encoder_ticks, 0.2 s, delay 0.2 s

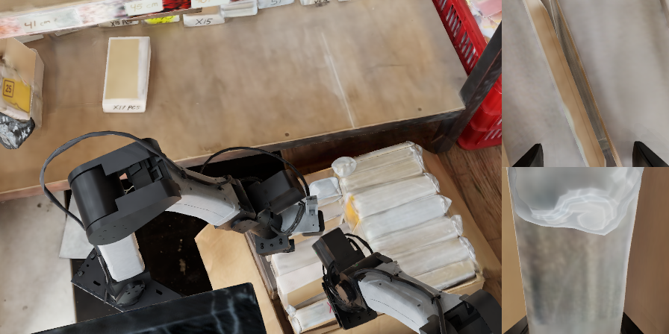R joints 58 112 58 -32 1 100, 175 -45 180, 5 4 -100, -66 -75 -6, 39. L joints -37 95 35 -4 8 18, 241 106 205, 26 -37 -89, -84 -54 -1, 50. Camera -119 -2 1261, 39 21 -90, 47 -88 0
2713,3325,2707,1681,2063,3183,39,1623,3126,2443,2001,2138,2252,50

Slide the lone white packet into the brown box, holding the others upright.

2713,3327,2707,1690,2063,3183,54,1623,3135,2440,1981,2140,2251,50
